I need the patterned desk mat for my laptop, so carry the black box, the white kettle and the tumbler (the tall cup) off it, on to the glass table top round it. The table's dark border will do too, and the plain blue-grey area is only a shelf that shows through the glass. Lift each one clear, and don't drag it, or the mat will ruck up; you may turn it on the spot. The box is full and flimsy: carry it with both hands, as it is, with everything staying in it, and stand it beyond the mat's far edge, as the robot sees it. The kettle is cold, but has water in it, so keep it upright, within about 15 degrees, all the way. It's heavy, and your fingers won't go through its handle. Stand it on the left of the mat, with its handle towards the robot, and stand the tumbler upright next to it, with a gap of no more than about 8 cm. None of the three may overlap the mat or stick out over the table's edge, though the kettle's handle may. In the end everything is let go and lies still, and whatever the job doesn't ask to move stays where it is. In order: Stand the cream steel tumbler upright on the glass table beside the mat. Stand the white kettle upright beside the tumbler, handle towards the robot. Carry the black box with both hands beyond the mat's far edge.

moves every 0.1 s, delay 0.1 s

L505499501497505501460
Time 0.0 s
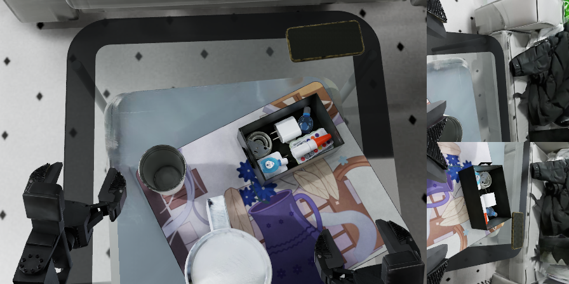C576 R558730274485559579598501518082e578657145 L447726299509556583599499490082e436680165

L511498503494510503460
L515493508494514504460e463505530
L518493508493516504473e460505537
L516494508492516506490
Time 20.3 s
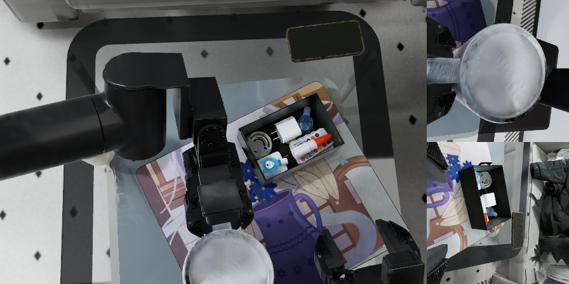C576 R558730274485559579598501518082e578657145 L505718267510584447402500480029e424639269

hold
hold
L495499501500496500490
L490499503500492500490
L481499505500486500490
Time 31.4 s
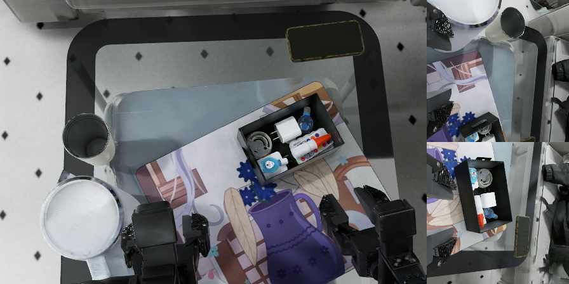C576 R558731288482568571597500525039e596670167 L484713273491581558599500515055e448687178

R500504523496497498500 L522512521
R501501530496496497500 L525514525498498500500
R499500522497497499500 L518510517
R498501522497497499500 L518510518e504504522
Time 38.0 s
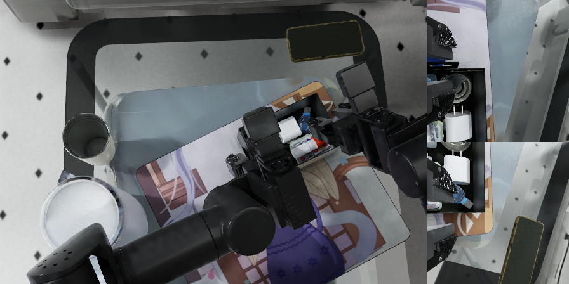C576 R557755327478587545590500543010e599677229 L518756309480587546592500540009e457680239

R500500500500500500490 L499499501500500500490
hold
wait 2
R501494501 L500493500
R501488501 L500487500
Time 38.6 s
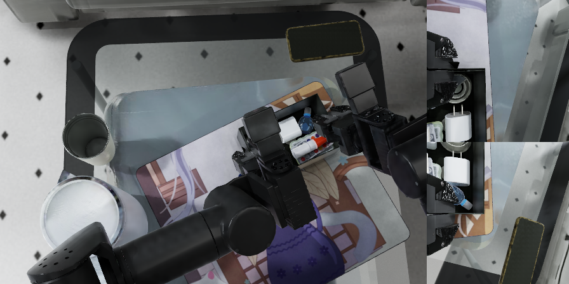C576 R556755326478587544590501544002e599677229 L517755309479587545592501540002e457680240

R501482502 L501482502
R502479502 L501480502
R502486502 L501486502
R501494503 L501494502
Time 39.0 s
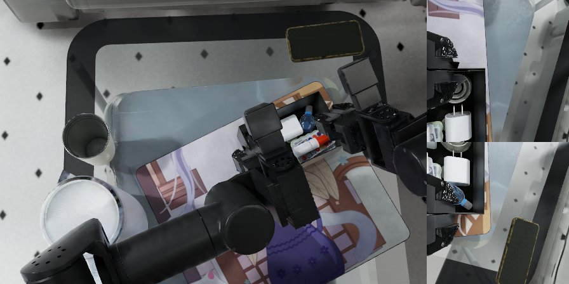C576 R556749326478587545590500543002e599677229 L518749309479587545592501540002e455679240

R501498502
R501498501
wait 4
R493498508 L492499509500501500498
R485497516500502500499 L483497518
R477496522501503500499 L475496525501502500498
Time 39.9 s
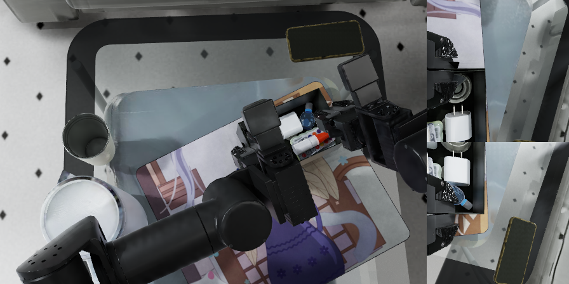C576 R554748329479587545591501542002e597677232 L515748312480587545592501539002e453679242

R476496523500503500499 L473496527500503500498
R478496521 L476497524
R478496522500502500499 L476496525500502500498
R477497522500503500499 L475498526500503500498e480487515
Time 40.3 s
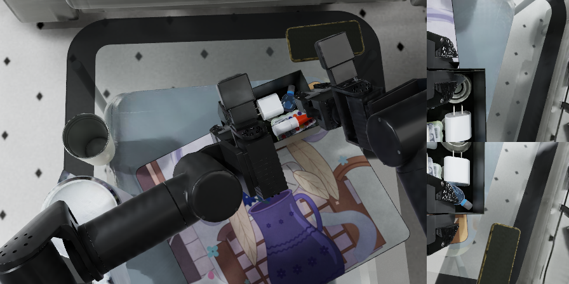C576 R545747338480587545592501539002e587678240 L505747322482587546593500536002e445676246

R477498521501503500499 L474498526500503500498e481486516
R475498524 L474498526
R473499525e482486528 L473500526
R476498524e485484527 L476499523
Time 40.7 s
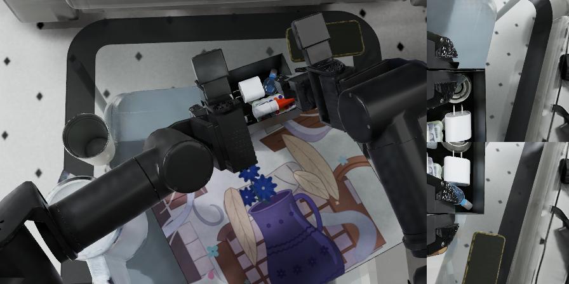C576 R535747346482587546593501536002e578675248 L495746332483587547595500533002e439671251

R477499524 L476500524
R474501525 L473502525
R475501523 L475501523
R479505520 L479505519
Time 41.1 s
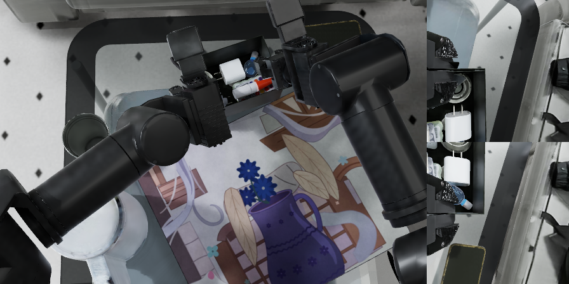C576 R526747356482587547593500536002e570669258 L486747341483587547594500533002e437668254

R483509516 L483510516
R487511512e484482517 L486511512
R490508510e487483515 L489508510
R494505508 L493506507
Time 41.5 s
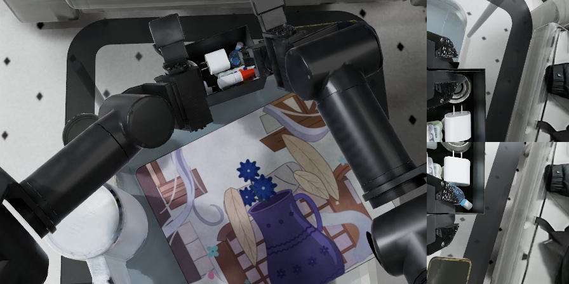C576 R520750361481587546593501536002e563664263 L480750347484587547594500533002e437666256

R497506505 L496507504
R499508502 L499508502
R500508500 L500509500
R500507501 L499508500
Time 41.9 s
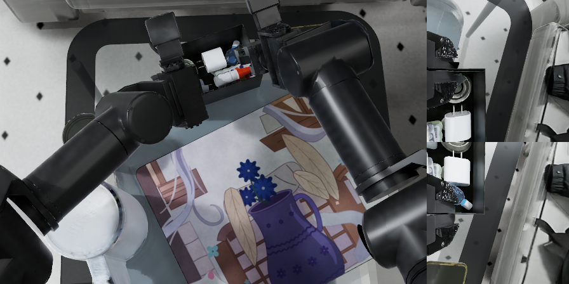C576 R519753362481587546593501536002e560662265 L479753348483587547594500533002e439666256

R499507501e496493505 L499508500
R500508500e496492506 L500509500
R502505501 L501507499
R501502500 L501504499
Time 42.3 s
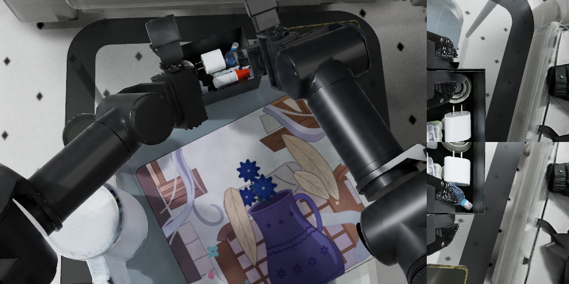C576 R519755362481586547593501536002e559660266 L478755348483587547594500533002e440666257

L500503499e499497502
L501502499e499497502
hold
hold
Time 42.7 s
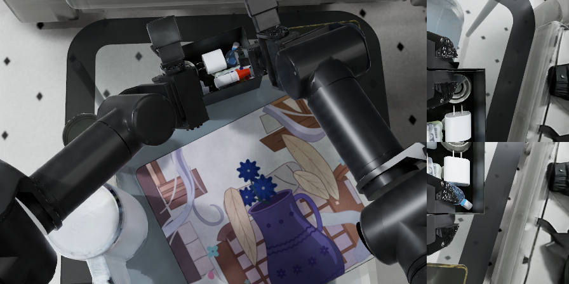C576 R519755363481586547593500536002e559660267 L479755348483587547594500533002e440665257

hold
hold
R499501500500500500537 L499501500500500500536
R499501500500500500537 L499501500500500500536
R500500500499500500530 L499501499500500500530
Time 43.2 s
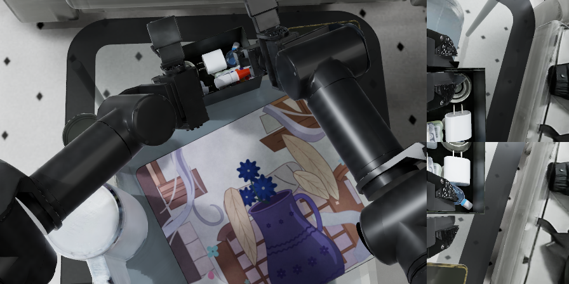C576 R519756362482587547593500536026e559660267 L479755348484587547594500533025e440665257

R499499500500500500513 L499501499500499500513
L498502499
L498502499
L498502498
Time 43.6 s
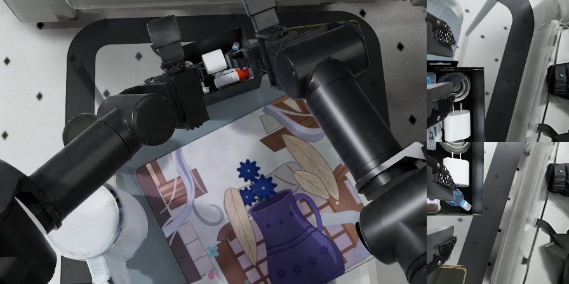C576 R518755363481586547593500537038e560660266 L479755348484587547594500533037e439665257

L498502498
R502483496 L500485494
R504464492 L502468490
R508450486 L505456483
R510447478 L505453476
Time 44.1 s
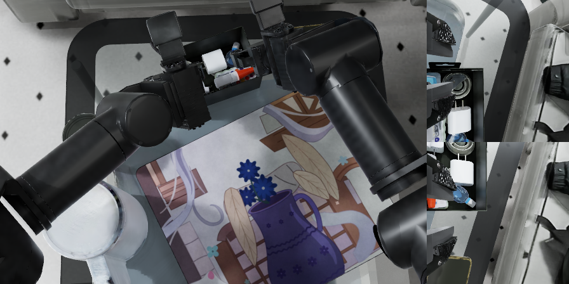C576 R521744359483587546593500536038e568663263 L480743345483587547594500534037e433665256

R517457474 L506460470
R518464475 L505469468
R511481485e520503491 L503486480
R503493497e510497499 L500498492
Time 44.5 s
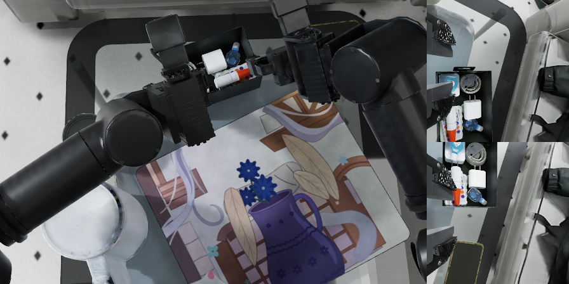C576 R528731349482587546593501536038e579668258 L483730335484586548595500533037e426665253

L497503498
R499499501 L497503498
R498498501 L498503498
R499498501 L498503498
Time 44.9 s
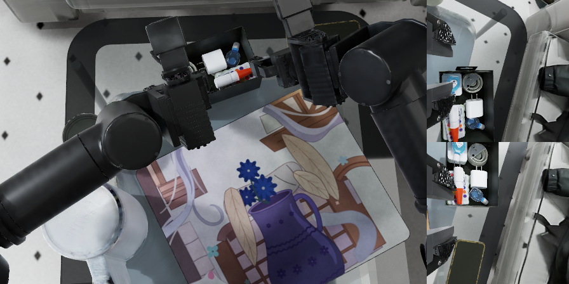C576 R529731349482587546593500536038e581667257 L483730335484587548594500533037e425665253

R499498501 L498503498
R498499501 L498503498
R498499501 L498502498
R498499501 L499501499
R499499501
R499499501
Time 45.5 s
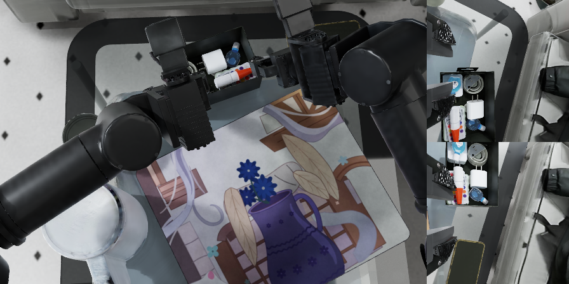C576 R529731349482587546593500536038e581667257 L482730334484587547594500533037e425665252

hold
R499499501
R499499501
hold
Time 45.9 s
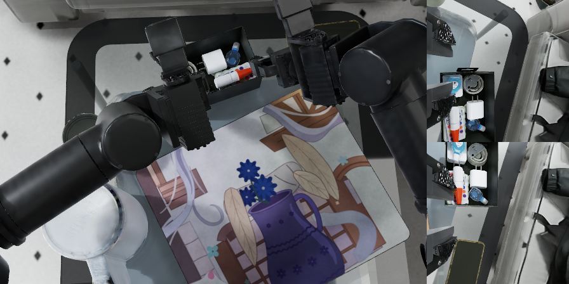C576 R529731349482587547593500536038e581667257 L482730334483587547594500533037e425665252

hold
hold
hold
hold
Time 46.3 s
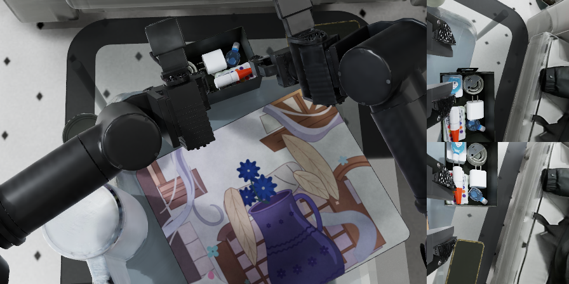C576 R528731349482587547593500536038e581667257 L482730334483587547594500533037e425665252

hold
hold
hold
hold
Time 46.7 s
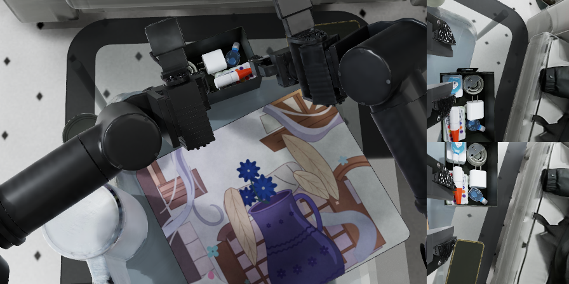C576 R528731349482587547593500536038e581667257 L482730334483587547594500533037e425665252

done
